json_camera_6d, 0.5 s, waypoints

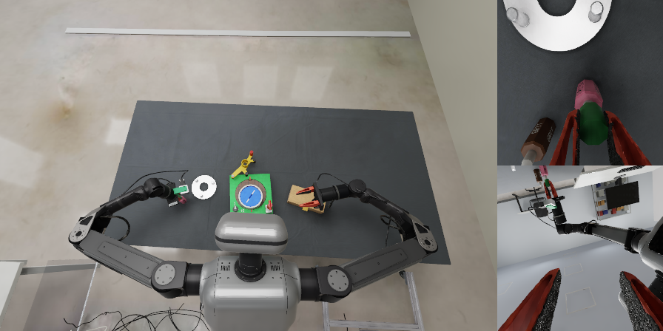R 215 138 940, -98 21 5, 14 81 -57, 49. L -357 161 1152, 16 30 94, 31 89 -34, 20. Camera 1225, 0 -37 -93
{"right": {"position": [0.215, 0.138, 0.940], "rotation": [0.163, 0.549, 0.820, 0.140, 0.810, -0.570], "gripper": 0.049}, "left": {"position": [-0.357, 0.161, 1.152], "rotation": [0.937, -0.344, -0.052, 0.308, 0.890, -0.337], "gripper": 0.020}}

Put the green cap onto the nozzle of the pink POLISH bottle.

{"right": {"position": [0.215, 0.138, 0.940], "rotation": [0.168, 0.537, 0.827, 0.146, 0.816, -0.559], "gripper": 0.050}, "left": {"position": [-0.357, 0.166, 1.166], "rotation": [0.933, -0.358, -0.041, 0.324, 0.882, -0.342], "gripper": 0.013}}
